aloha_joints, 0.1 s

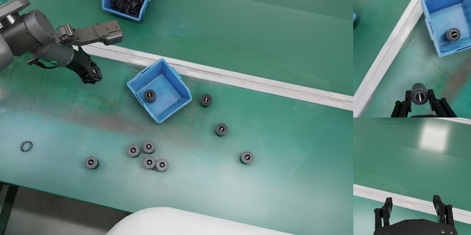R joints -7 18 22 -115 -10 54 48, 460 -339 206, 77 19 -60, 26 -96 3, 72. L joints -72 72 95 -97 -45 46 -35, 406 314 106, 16 -22 -96, -81 -58 0, 30. Camera 126 45 903, 25 5 -97, 21 -98 0
[-1.256, 1.250, 1.662, -1.699, -0.792, 0.795, -0.606, 0.42, -0.123, 0.313, 0.380, -2.014, -0.171, 0.942, 0.830, 1.00]

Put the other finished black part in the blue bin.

[-1.256, 1.194, 1.644, -1.742, -0.791, 0.844, -0.589, 0.34, -0.123, 0.313, 0.380, -2.014, -0.171, 0.942, 0.830, 1.00]
